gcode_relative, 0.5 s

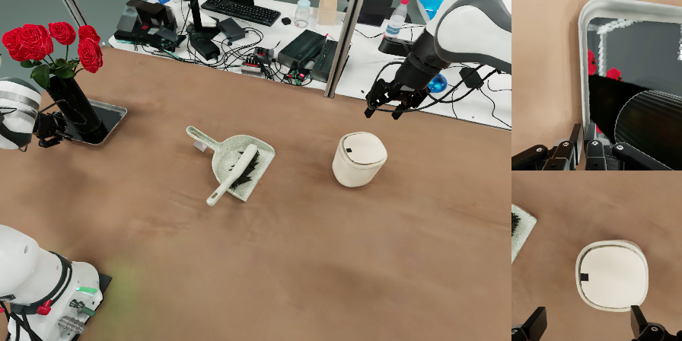R 624 -134 266, -13 22 -97, 47 -84 -26, 85. L 430 877 28, 37 1 -93, 93 2 37, 6. Camera 21 10 798, 53 18 -83, 32 -95 0

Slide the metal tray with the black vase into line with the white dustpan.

T1 G91 G1 X0.0 Y0.0 Z0.0 A0.0 B0.0 C0.0 S84.0
T2 G91 G1 X0.4 Y-0.3 Z-2.9 A-0.3 B0.0 C-0.3 S26.4
